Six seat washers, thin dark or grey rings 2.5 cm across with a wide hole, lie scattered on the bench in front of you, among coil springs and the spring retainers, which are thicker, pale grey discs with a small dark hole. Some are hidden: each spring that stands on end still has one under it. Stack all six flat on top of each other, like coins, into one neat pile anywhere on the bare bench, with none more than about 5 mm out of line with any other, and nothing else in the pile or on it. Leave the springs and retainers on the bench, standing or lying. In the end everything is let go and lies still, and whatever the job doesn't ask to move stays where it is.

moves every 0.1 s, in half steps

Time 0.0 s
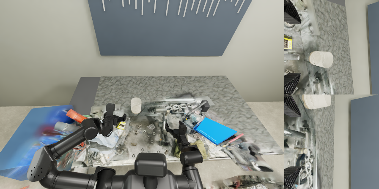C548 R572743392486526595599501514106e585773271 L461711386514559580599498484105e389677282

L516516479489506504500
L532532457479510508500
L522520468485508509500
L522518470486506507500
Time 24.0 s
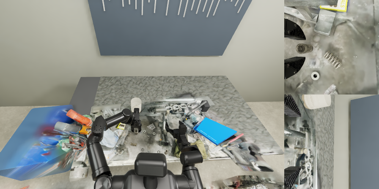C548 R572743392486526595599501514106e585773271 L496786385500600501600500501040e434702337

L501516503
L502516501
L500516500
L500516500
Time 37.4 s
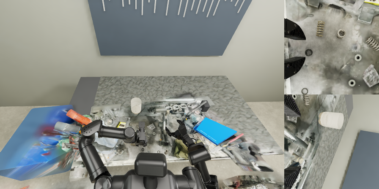C548 R566742386460532586584475548106e616761268 L507773348502599512600498499040e421696331

R501502494500490491500e539472491 L482454507511502500500e480454485
R501506494498490488500 L476456511511502500500
R495504491499484487500 L465448511513502499500
R495502491502480486500 L456434516518502499500
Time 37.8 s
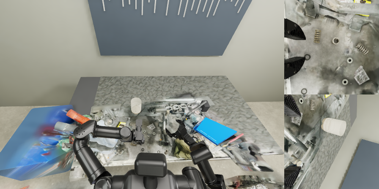C548 R565742384454536582576468557106e624755267 L501763350502598520600498498040e415689326

R500504496500490491500 L474458509512502498500
R501506494500490489500 L469464511512500498500e470468468
R493502491501484487500 L457456514513502499500e459464454
R494504489500480485500 L444444519516502498500
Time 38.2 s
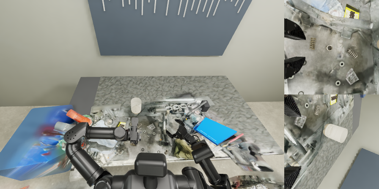C548 R564743383449539577567462564106e630749266 L493755353503596529600498496040e408684319

R498502495500488489500e527468503 L467466512510502498500
R500502496500490489500 L464470513512502498500
R493504491500484485500 L452466514513502499500
R494504489501480483500 L441458520516500498500e454488434
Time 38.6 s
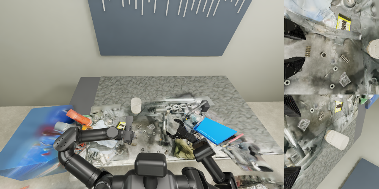C548 R562743381444544571555456571106e635742267 L484749356505593536600497495040e400684309

R492506488500476480500 L446464518518502499500e459492434
R493508486499472478500 L449470517520502498500
R491506485502470475500 L473484508512502498500
R491506485502470475500 L491494500
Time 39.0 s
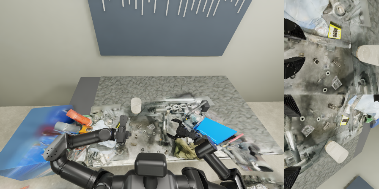C548 R560744377439552559532448579106e641731270 L477745358506589545600497493040e394684300

R489510484500468476500
R490508487500468474500
R490508487502470475500
R491508485502470475500 Le501486494
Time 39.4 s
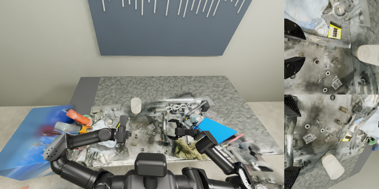C548 R557745374437563545504445583106e645719275 L477745358506589545600497493040e394684300

R491508485500468474500 Le501484494
R492508488500468474500
R494508489502470475500
R491506490502470475500
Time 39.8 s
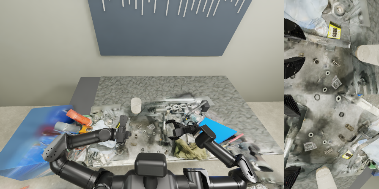C548 R556748370442575531474447581106e646711283 L477744358506589545600497493040e394682299

R483502488502468479500
R481502489502468479500
R485504489503470477500
R483504488502468479500
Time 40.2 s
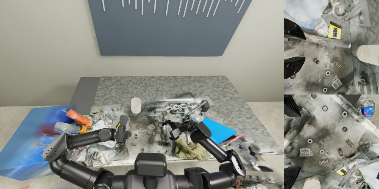C548 R553750367449584519448453571106e641720293 L476744358506589545600497493040e394682299

R485506489502468479500 Le502486496
R487508490503470477500 Le502486496
R487508490501470477500
R485508489501470478500
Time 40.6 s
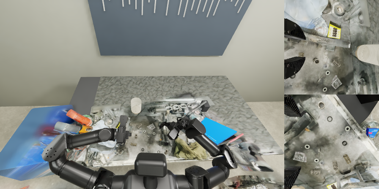C548 R551752364461592509427463557106e635724303 L477744358506589545600497493040e394680299

R485508489502470479500e478486545
R487510490502470479500e482474542
R491510490501470477500
R490512489501470477500
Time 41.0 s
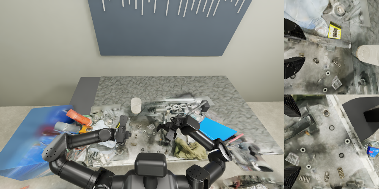C548 R549755361475597503411476540106e631721311 L476744358506589545600497493040e394680299

R489512491501472478500
R489510491500474480500e480470535
R493506495501484487500e497458523 Le502488496
R499504497502484486500 Le502486496
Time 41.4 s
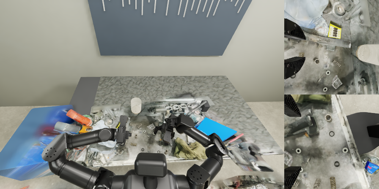C548 R548757359486599500404487525106e627718318 L477744358506589545600497493040e394679299

R498508495501478483500
R493506495500482489500
R495506496501482487500e489466521
R496508494501478483500e485452529
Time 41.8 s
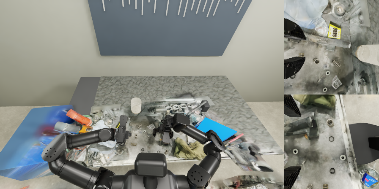C548 R547758358496600499401496511106e624715322 L477744358506589545600497493040e395679298

R497504497501486487500
R499500502502496494500
hold
hold
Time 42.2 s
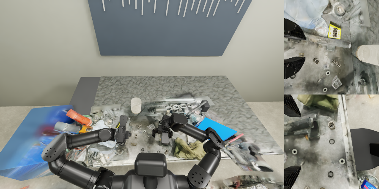C548 R547759358500600500400500507106e622711324 L477744358506589545600497493040e395678298

hold
hold
R499508478500514500460
R498514455500528500460
R498530438497530501460
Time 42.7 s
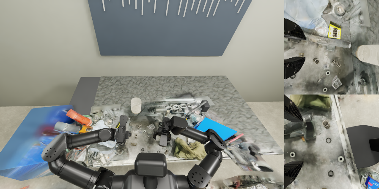C548 R546760353500600501402500520079e625711322 L477744358506589545600497493040e395678298

R497540436497528501460e528484475
R499536447498522499470e522474484
R505546469502520496480
R501564483501524498490
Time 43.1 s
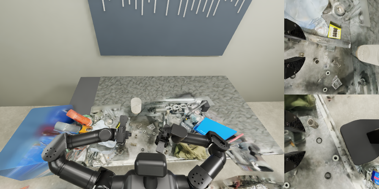C548 R546769345500600501407499538043e628710319 L477744358506589545600497493040e395678298

R501570478496524500500
R501572483496524500500e502512496
R502570490498524499500e498508499
R505560493499520497500
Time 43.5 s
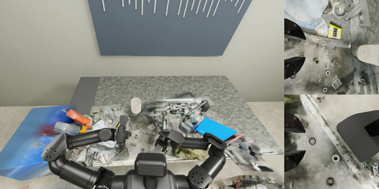C548 R546782344500600501415500553041e628713318 L477744358506589545600497493040e395678298

R501544494498514499500
R499538493497512501500
R500534496500512500500
R502530496498510499500
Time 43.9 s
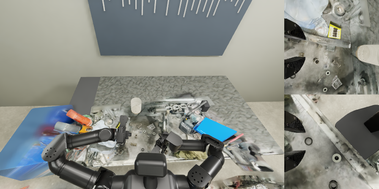C548 R546789343500600501420500561041e627716319 L477744358506589545600497493040e395678298

R500524496497508501500e496498505
R501520498500508500500e498494506
R502516501501506498500
R498516499500504500500
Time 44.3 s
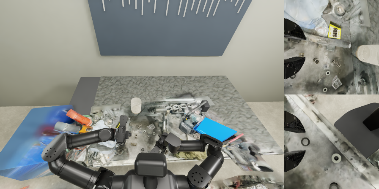C548 R546793343500600500423500564041e626717319 L477744358506589545600497493040e395678298

R500516500500506500500
R503516499498506499500
R501510498
R501506498
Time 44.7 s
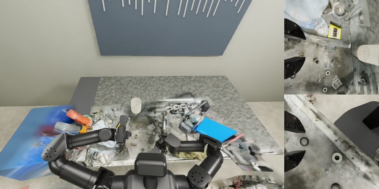C548 R546795343500600500425500566041e625718319 L477744358506589545600497493040e395678298

hold
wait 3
R500508500
R500514500
R498516499
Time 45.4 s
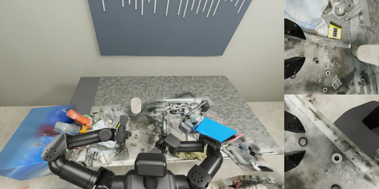C548 R546797343500600500425500567041e625718319 L477744358506589545600497493040e395678298

R498512499
R500512500
R500512500
R501510498
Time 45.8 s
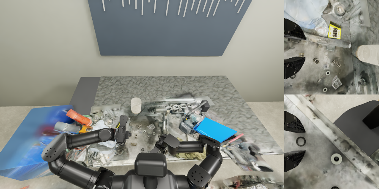C548 R546799343500600500425500567041e625719319 L477744358506589545600497493040e395678298

R500506500
R500502500500500500474
R500500500500500500474
R500502500500500500479
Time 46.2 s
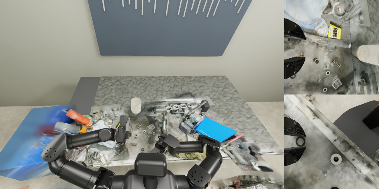C548 R546799342500600500425500566024e625719320 L477744358506589545600497493040e395678298

R500502500500500500491
R500502500500500500492
R500502500500500500492
R493488501500488500490
R483474504500476500490
R460464511502470501490
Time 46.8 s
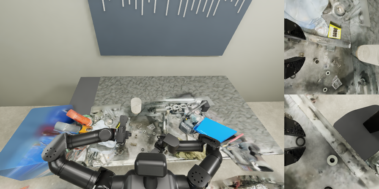C548 R543797342500600499418501558023e623718321 L477744358506589545600497493040e395678298

R441464520502472501490
R452474516502480501490
R449480517502480501490
R438484517500476500490
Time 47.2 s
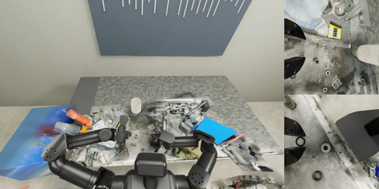C548 R532793344500600499410500544023e616717328 L477744358506589545600497493040e395678298

R440484518502478501490
R446490518502480501490
R448494514500480500490e452482531
R451494513500482500490e452480529
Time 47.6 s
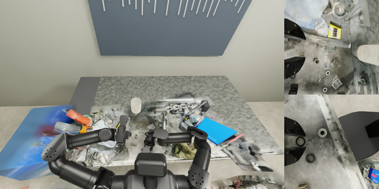C548 R521791347500600499405500530023e606715334 L477744358506589545600497493040e395678298

R466494514503486499490
R472498510503488499490
R474500509500490500490
R479500508500490500490
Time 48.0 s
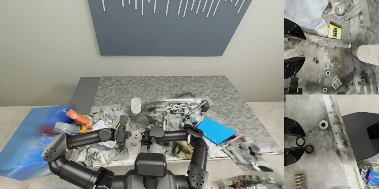C548 R515791348500600499402500522023e600714337 L477744358506589545600497493040e395678298

R484500506500492500490
R485498504502494501490
R485498504502494501490
R484498506500492500490e483486508
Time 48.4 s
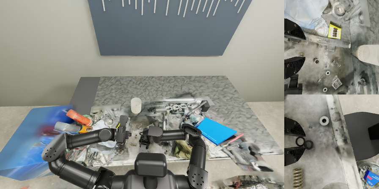C548 R512792349499600499401500517023e597714338 L477744358506589545600497493040e395678298

R487498505501494498490e483486508
R495498507
hold
R501498503
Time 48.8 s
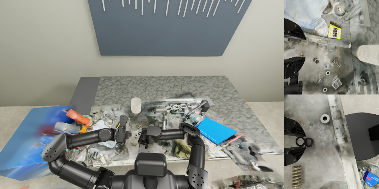C548 R511792349500600500401500515023e595713339 L477744358506589545600497493040e395678298

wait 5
R498506495
R496512489
R496516485
R496516485
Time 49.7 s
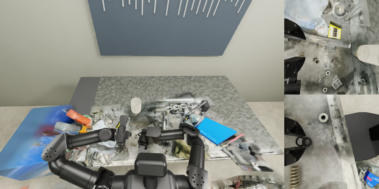C548 R510793348500600500401500515023e594713339 L477744358506589545600497493040e395678298

R497514488
R497512488
R500514491
R500516496
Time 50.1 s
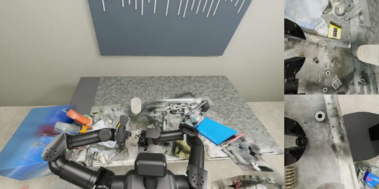C548 R510795347500600500401500515023e594715339 L477744358506589545600497493040e395678298

R499510497
R501506498
hold
hold
hold
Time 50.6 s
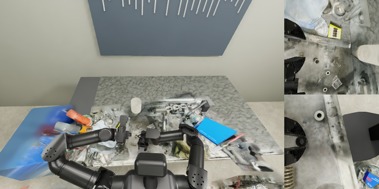C548 R510796347500600500401500515023e594715339 L477744358506589545600497493040e395678298

R501502498499500502518
R500502500499500502518
R500500500500500500515
R498500499500500500506
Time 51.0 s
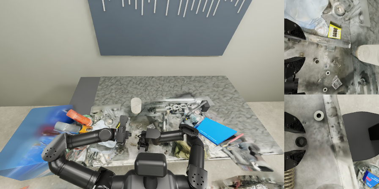C548 R510796346500600500401500515039e594715339 L477744358506589545600497493040e395678298

hold
hold
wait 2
R509478500500496500500
R518456499500494500500
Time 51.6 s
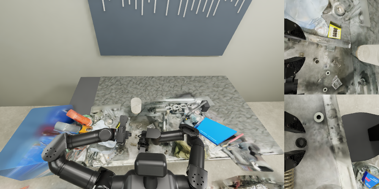C548 R511794346500600499401500514040e596714338 L477744358506589545600497493040e395678298

R549442497500492500500
R575440493502492501500
R583456495502494501500
R575472493500492500500
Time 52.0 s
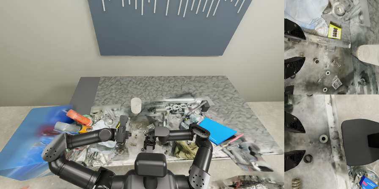C548 R525785345500600500400500509040e609708334 L477744358506589545600497493040e395678298

R569482491500494500500
R569486491500494500500
R572492490500494500500
R571496492500494500500
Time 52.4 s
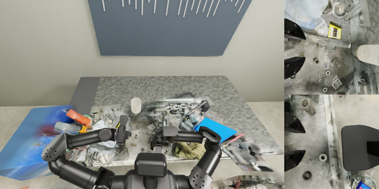C548 R539783343500600499400500504040e621706326 L477744358506589545600497493040e395678298

R573498492
R569500493500496500500
R562500492500496500500
R544500493500496500500
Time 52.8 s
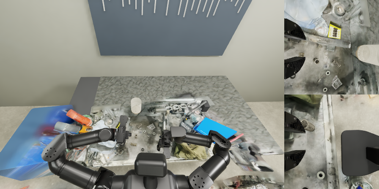C548 R551783341500600499400500501040e631704317 L477744358506589545600497493040e395678298

R535500495
R530500496503496499500
R528502497
R521502496
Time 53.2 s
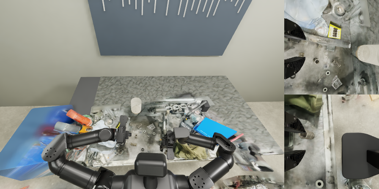C548 R557783341500600500400500500040e635703312 L477744358506589545600497493040e395678298

R519500497500498500500
R517500496
R516500498
R516500498500498500500
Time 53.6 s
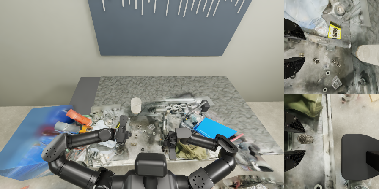C548 R560784340500600500400500499040e636703309 L477744358506589545600497493040e395678298

R514500497
R509500500
hold
hold
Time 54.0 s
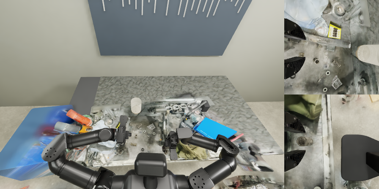C548 R562784340500600500400500498040e637703308 L477744358506589545600497493040e395678298

hold
R500508500
R498518499
R499522497
R499520497
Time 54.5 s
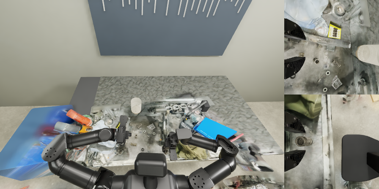C548 R562787340500600501400500498040e637704308 L477744358506589545600497493040e395678298

R499518497
R499518497
R499518497
R499516497
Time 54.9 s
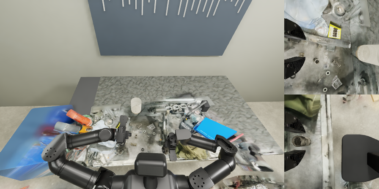C548 R562790340500600501400500498040e636705309 L477744358506589545600497493040e395678298

R499512497
R499506497498500499475
R501504498498500499475
R501502498498500499480
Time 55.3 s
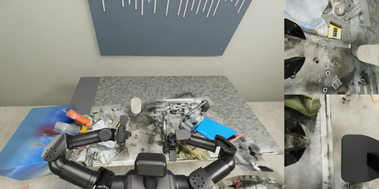C548 R562791340500600500400500498025e636705309 L477744358506589545600497493040e395678298

R499502497499500502490
R499502497500500500491
R501502498500500500491
hold
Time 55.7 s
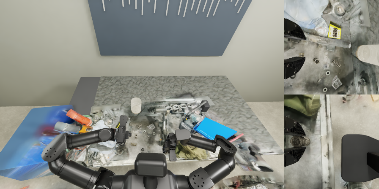C548 R562791340500600500400500498025e636705310 L477744358506589545600497493040e395678298

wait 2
R481492498
R462482497
R438482497
R434490502
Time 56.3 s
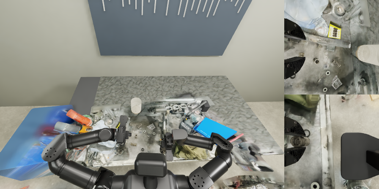C548 R554789340500600500400500498025e632706315 L477744358506589545600497493040e395678298

R438494502
R452496499
R465496500
R473502501
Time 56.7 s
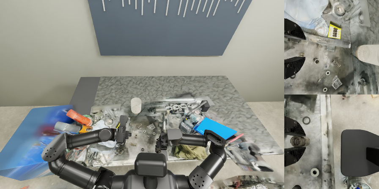C548 R545789339500600500400500498025e626707321 L477744358506589545600497493040e395678298

R477506503
R481508503
R484506502
R486506503
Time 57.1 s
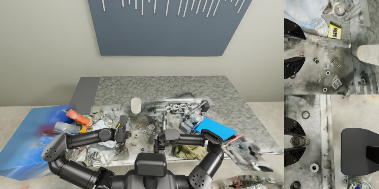C548 R542790339500600500400500498025e624709323 L477744358506589545600497493040e395678298

R486506503
R487506501
R491504500
R495502502
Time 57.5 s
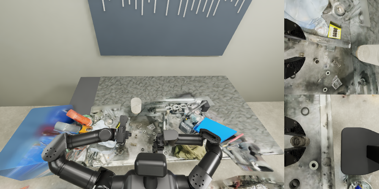C548 R540791339500600500400500498025e622709325 L477744358506589545600497493040e395678298

R498502504500500500516
R499502502500500500516
R499500502500500500514
R497498501499500502506
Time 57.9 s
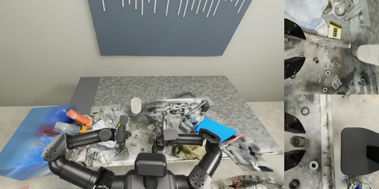C548 R540792340500600500400500498039e622709325 L477744358506589545600497493040e395678298

hold
hold
hold
R502472501
R502444501
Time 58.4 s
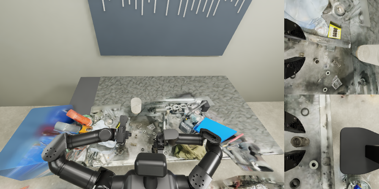C548 R540788339500600499400500498040e623708324 L477744358506589545600497493040e395678298

R526442505
R550456504
R550472504
R550498504
